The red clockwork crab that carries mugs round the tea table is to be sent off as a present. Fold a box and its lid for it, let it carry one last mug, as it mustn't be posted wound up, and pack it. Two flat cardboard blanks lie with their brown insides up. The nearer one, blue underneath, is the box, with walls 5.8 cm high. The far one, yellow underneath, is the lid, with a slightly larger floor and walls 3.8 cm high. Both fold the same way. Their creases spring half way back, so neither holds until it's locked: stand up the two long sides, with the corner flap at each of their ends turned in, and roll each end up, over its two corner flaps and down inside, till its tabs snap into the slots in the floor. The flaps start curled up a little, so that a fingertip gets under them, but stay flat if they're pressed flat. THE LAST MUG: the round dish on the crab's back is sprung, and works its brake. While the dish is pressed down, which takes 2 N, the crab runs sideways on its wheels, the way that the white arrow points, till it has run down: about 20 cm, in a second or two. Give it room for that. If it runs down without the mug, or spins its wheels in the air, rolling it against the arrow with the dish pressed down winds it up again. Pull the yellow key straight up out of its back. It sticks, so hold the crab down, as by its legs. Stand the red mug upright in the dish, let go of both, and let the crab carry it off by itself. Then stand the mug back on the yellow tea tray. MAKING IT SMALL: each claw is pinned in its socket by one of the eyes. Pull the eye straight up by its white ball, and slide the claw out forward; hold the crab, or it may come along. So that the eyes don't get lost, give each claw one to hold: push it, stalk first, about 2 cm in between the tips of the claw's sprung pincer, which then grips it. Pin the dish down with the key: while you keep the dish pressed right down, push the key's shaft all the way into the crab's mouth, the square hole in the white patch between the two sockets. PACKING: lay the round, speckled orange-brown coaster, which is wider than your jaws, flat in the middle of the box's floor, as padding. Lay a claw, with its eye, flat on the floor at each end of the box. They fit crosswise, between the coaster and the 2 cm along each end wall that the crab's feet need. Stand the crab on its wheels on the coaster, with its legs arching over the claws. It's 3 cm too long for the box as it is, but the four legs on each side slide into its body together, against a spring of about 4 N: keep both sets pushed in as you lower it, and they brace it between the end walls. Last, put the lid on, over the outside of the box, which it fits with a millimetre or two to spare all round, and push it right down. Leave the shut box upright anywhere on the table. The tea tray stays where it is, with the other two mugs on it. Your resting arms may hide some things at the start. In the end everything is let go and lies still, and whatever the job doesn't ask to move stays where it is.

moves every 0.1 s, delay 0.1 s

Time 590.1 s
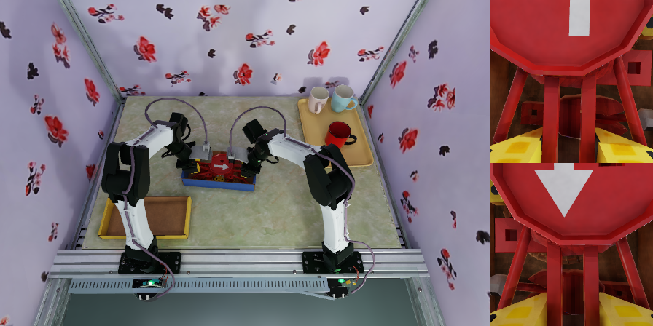C560 R503733376458591503509501600029 L460732380541591498494500400029

R501497497 L500495493
R502497498 L500495494
R502497499 L500495494
R502497499 L500496495
R502497499 L500495495
R501497499 L500495495
R501497499 L500495495
R501497499 L500495495
R501497499 L500496495
R502498500 L501495495
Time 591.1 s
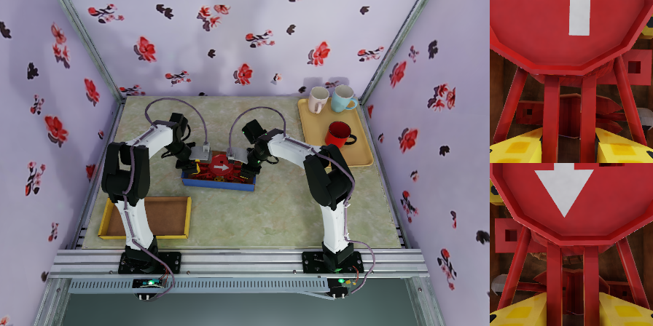C560 R502733375459591502509502600029 L459732380541591496494499400029

R502498501 L501496497
R502498502 L501496498
R501498502 L501496498
R501498503 L501496498
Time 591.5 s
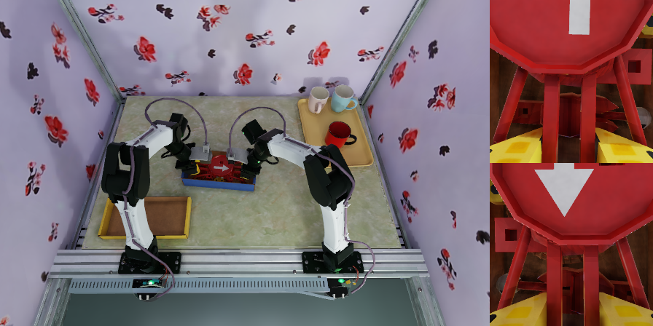C560 R503733374459591501509503600029 L459732379541591495494498400029

R501498503 L501496499
R501498503 L501496499
R501498503 L501496499
R501498503 L501496499
R501498503 L502496499
R501498503 L502496499
R501498504 L502496500
R501498504 L502496500
R500498504 L502496501
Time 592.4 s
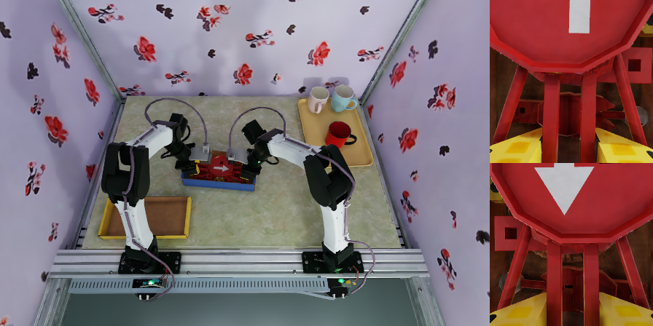C560 R503733374459591500509504600029 L459732378540591495494497400029

R500500505 L502499501
R501502505503500500490 L502501502
R501504506503501500490 L503504503
R501506506503501500490 L503506503
R501506506503501500490 L503506503
R500506506 L503506503
R502506505 L501506503
R504506505 L499505503
R505506505 L498505503
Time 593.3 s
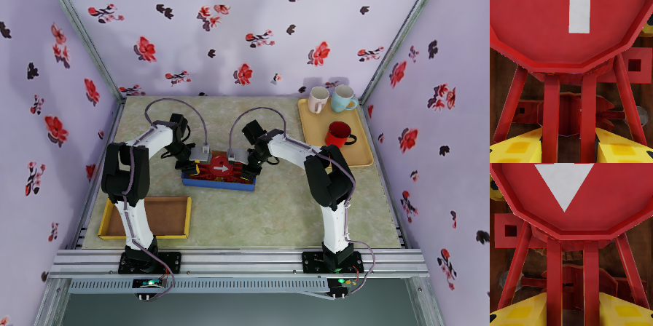C560 R503733374460592501509503600029 L459732378541591495493498400029

R505506505 L496505503
R505506506 L496505503
R504506506 L496505503
R504506506 L496505503
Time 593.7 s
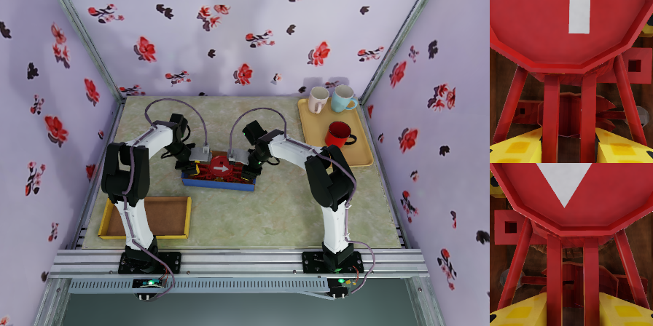C560 R504733374460592501509503600029 L459732378541591495493498400029

R504506506 L496505503
R503506507 L497505503
R503506506 L499505502
R503506506 L500505501
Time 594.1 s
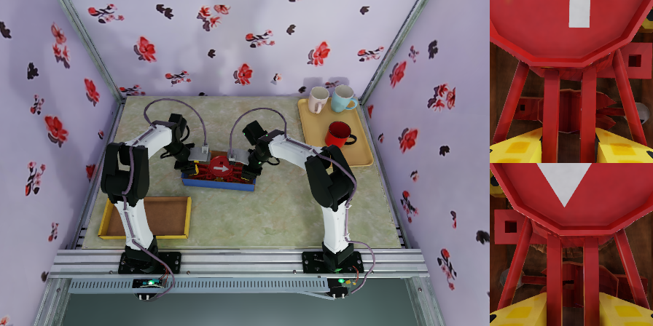C560 R504733374460592501509503600029 L458732379541591495493498400029

R503506506 L500505501
R503506507 L500505501
R503506507 L501504501
R504506505 L501505500
R504506505 L501505501
R504506505 L500505501
R504506505 L500505501
R504506505 L501505501
R504506505 L501505500
R503506505 L501505500
R503506505 L500505500
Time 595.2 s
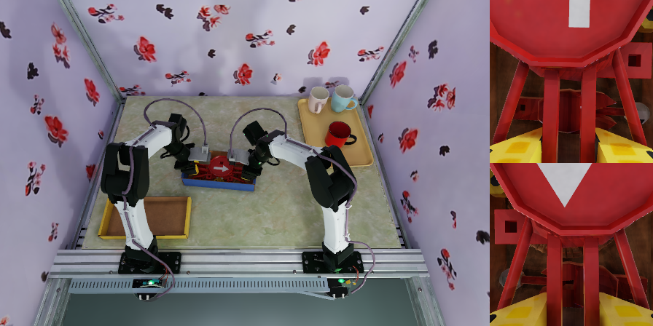C560 R504733374460591502509502600029 L458732379541591496492498400029

R502503503 L500503501
R501501501 L500501501500499500490
R501501501500500500514 L500501501500500500514
R502501502500500500514 L500501501500500500514
R502501502500500500511 L499501501500499500510
R502500504 L498501499
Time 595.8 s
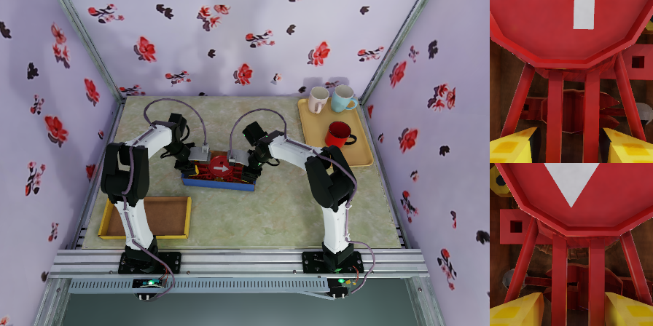C560 R504733373459591501508502600041 L459732379541591497492500400042

R502500505 L498502499
R502500505 L498501500
R502499505 L498501500
R502499505 L497501500
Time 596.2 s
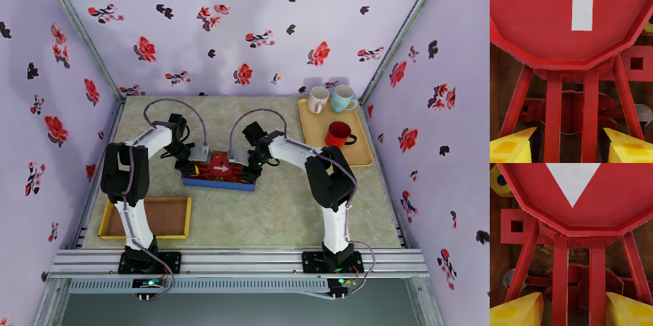C560 R504733373459591501508502600042 L459732379542591496492500400042

R502499505 L497501500
R502499505 L497501500
R502499505 L498501500
R502499505 L498501500
R502499505 L498501500
R502499505 L497501500
R502499505 L497501500
R501499504 L498501500
R500499503 L498501500
R500499504 L498501500
R500499503 L498501500
R500499504 L498501500
R500499504 L498501500
R500499503 L498501500
R500499504 L498501500
R500499504 L498501500
R500499504
R501486505 L497484500
R502474506 L496466500
R503457506 L493450500
R504444506 L489437501
R517437501 L471438495500498501500
R530434497 L454445490498496502500
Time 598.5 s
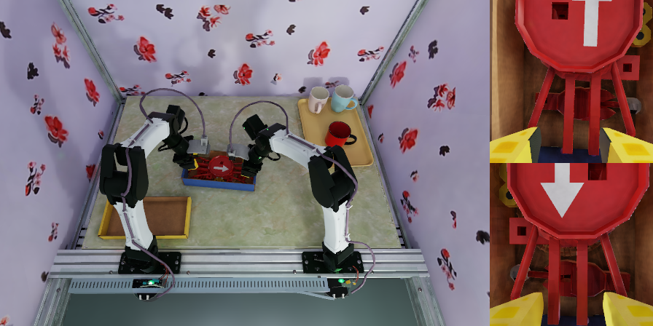C560 R504725375460592501509503600042 L458721382542591498493501400042

R535443494506496504500 L449463479495490503500
R531453494510492507500 L453477471493485504500
R519468493514488510500 L463487465493483505500
R509482492515485510500 L468495462492480505500
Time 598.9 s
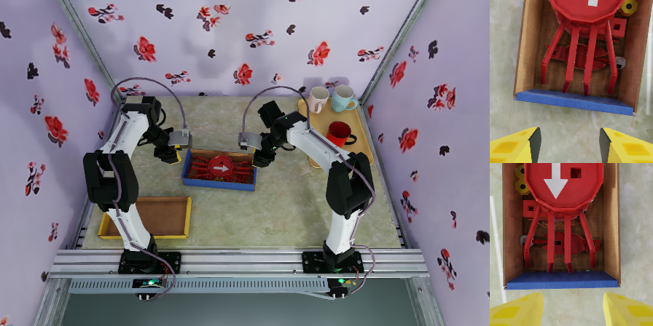C560 R514709376457590507508496600042 L443711379540592502506500400042

R501489497518484512500 L469499465492478506500
R496487505521484514500 L468500468492476506500
R494482510524484516506 L467500471493475506500
R493478512526484518506 L466500472494475506500
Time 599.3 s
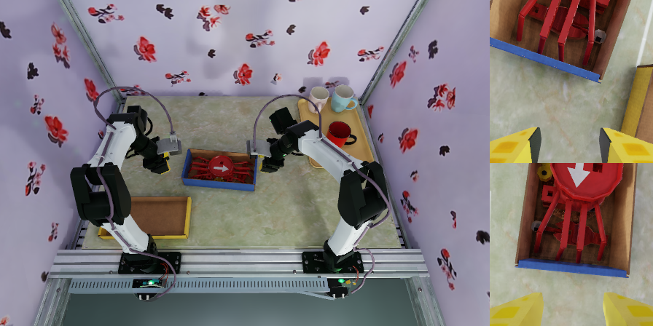C560 R518710372451586510496486599043 L434711369536593503527493404042

R492477511527484518500 L466500473494475507500
R492477511527484518500 L467500474495475507500
R492476511527484518500 L467500474495475507500
R492475511527484518500 L467501473495475507500
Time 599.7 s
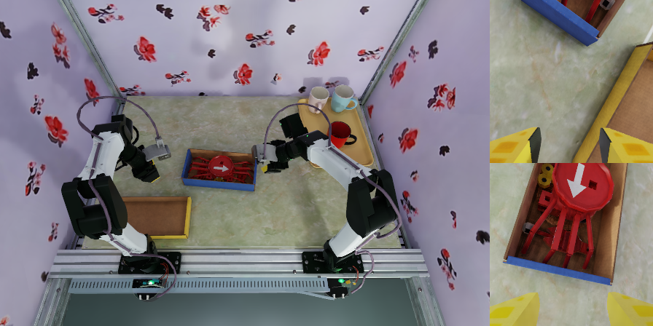C560 R519709373439577517486468594047 L424712361530595506550489414042

R493475510527484518500 L467501473495475507500
R492474509528484518500 L467501473495475507500
R493474508528483518506 L467502473494476507500
R493473507528483517506 L467502472494476507500
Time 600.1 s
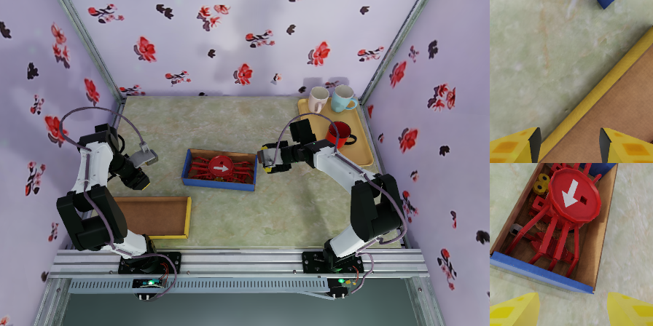C560 R520709374427565522481450584048 L414712354523597508571489430042

R494472507528483517500 L468502471494476507500
R494472506529483517500 L469502469494476507500
R495473504528483517500 L469502469493476507500
R496474503528483517500 L469502469493476506500
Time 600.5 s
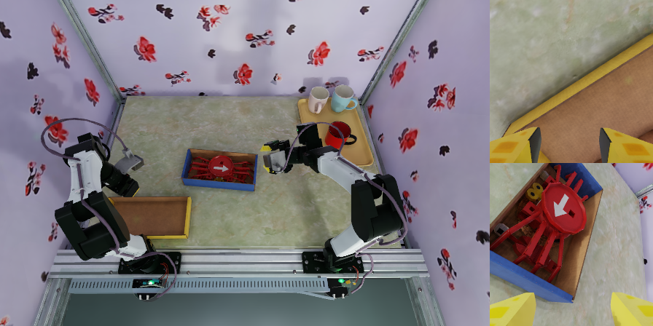C560 R520707376417551523478432570052 L404713346516598508586490451042

R497476503528483517500 L469502469493476506495
R497479502527483516500 L470502468493476506495
R497483501526483516506 L470502468493476507500
R498487500525483515506 L470502468492477507500
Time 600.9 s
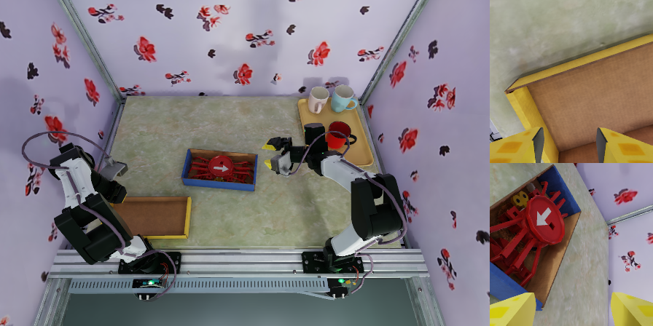C560 R520702377408534521480416551054 L394714338510599506596492474037

R499488499524484514500 L472507471493478506500
R499487499522485513500 L476511475494481506500
R499488498519487511500 L481514479495485505500
R500490498517489510500 L486515487496491504500
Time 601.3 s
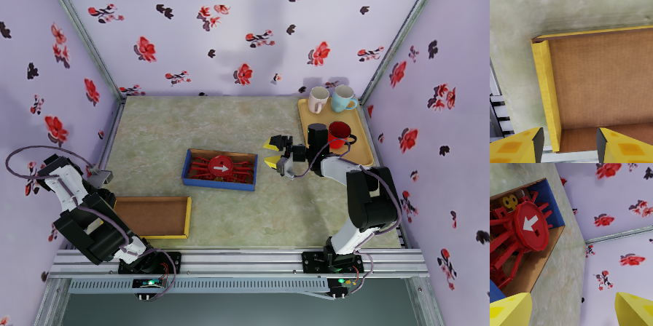C560 R520700378403520515485407532058 L387717330505600502600495496037

R500492497514490508500 L490515493498495504500
R501494498512492507500 L493515496498497503500
R501495498510493506500 L494515497498498503500
R501497498508494505500 L493513497498498503500
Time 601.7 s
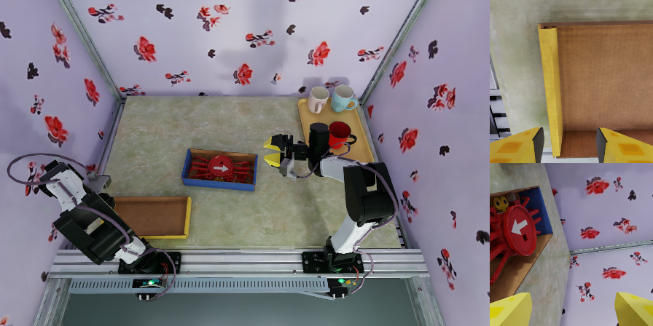C560 R520698378401512509490403520058 L385721328504600502600496501037

R501498498506495504500 L494513497498498502500
R501499498505495504500 L495513497498499502500
R501500498503496503500 L495510497
R503500498507493506500 L495507497498499501500
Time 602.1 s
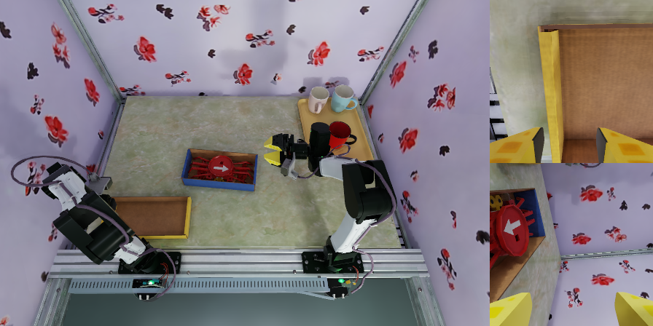C560 R520697378401508506493401512058 L385724329503600502600497502037

R504500498511490508500 L495505497497499501500
R503500498509492507500 L496504496497499501500
R502497497507494505500 L496503496497499501500
R501492495506496503500 L496503496
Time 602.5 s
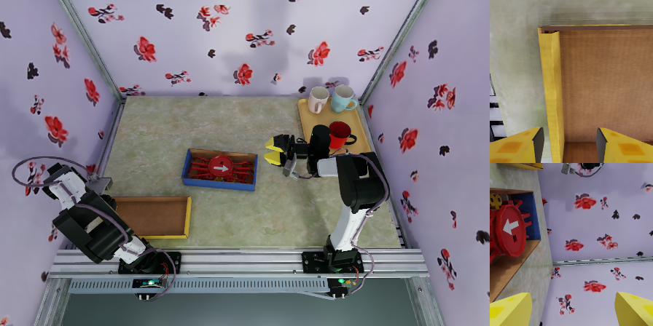C560 R520698378400502500498400505058 L385724329503600502600497502037

R501494497503497502500 L496503496
R501500498 L496503496
R501502499 L496503496
R501504500 L496503496
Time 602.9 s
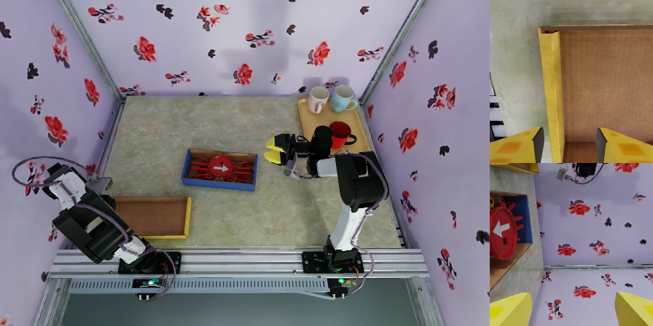C560 R520696377400500498500400500058 L385724329502600502600498502037

R501504500 L497502496
R501504501 L498501497
R501505501 L499501498
R501505501
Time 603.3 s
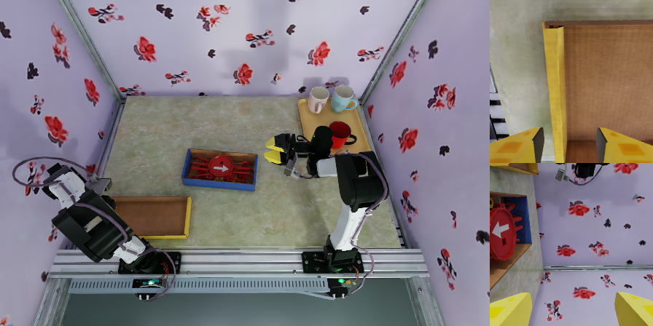C560 R520695377400500497500400500058 L384725328502600500600498502037

R501505501
R501505501
R501505501
R501504501
hold
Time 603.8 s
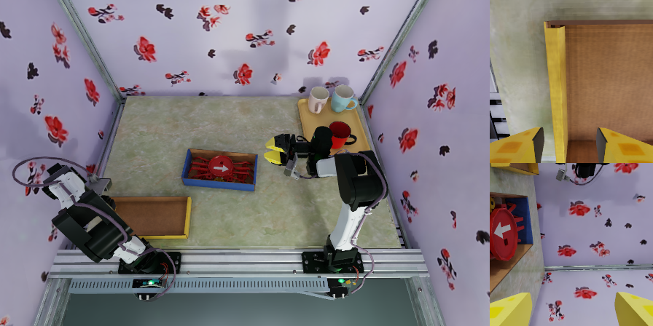C560 R520696377400500497500400501058 L384725328501600500600499502037

hold
hold
hold
hold
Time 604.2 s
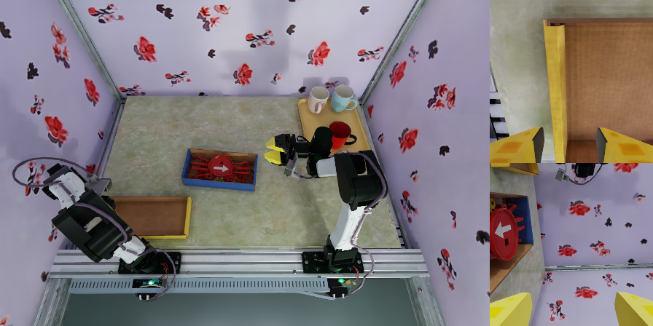C560 R521696377400500497500400502058 L384725328502600500600498502037

L496506499
L491513499
L492519499
L494519501
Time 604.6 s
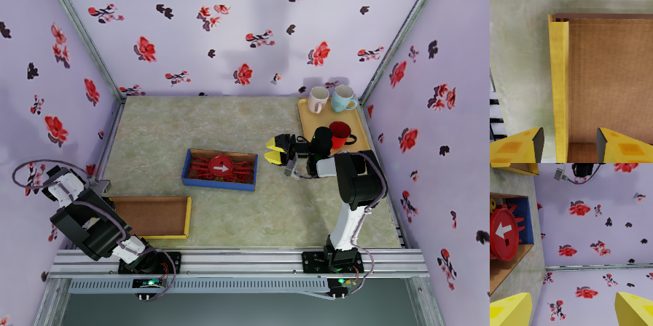C560 R521696377400500497500400502058 L383728327503600499600497505037

L496516503502503501500
L495509504502503502500
L496508504502502502500
L497507504502503502500
